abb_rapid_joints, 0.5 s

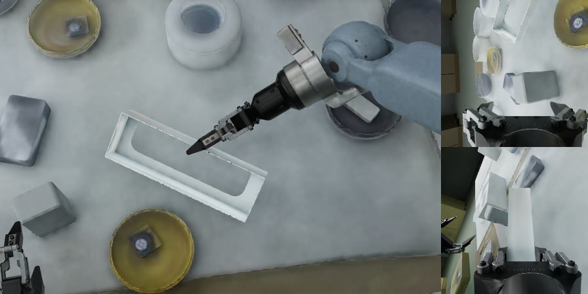R joints -4 59 -55 62 82 -42 -50, 445 52 96, -22 89 -40, 45 -27 -85, 45. L joints 119 -61 -45 -135 59 13 15, 318 319 156, 85 2 -53, -53 0 -85, 94. Camera 104 74 1011, 34 -6 -94, -18 -98 0
T_ROB_R: MoveAbsJ [-3.8,58.9,-54.6,61.7,82.0,-41.8,-50.4], vmax, fine, tool0;
T_ROB_R: g_MoveTo 44.5;
T_ROB_L: MoveAbsJ [119.0,-60.6,-44.8,-135.1,59.2,12.5,14.5], vmax, fine, tool0;
T_ROB_L: g_MoveTo 94.4;

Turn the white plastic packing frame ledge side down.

T_ROB_R: MoveAbsJ [-2.2,69.7,-63.7,41.3,84.6,-40.4,-61.8], vmax, fine, tool0;
T_ROB_R: g_MoveTo 33.6;
T_ROB_L: MoveAbsJ [110.2,-50.1,-24.5,-129.4,107.5,21.7,28.5], vmax, fine, tool0;
T_ROB_L: g_MoveTo 93.7;
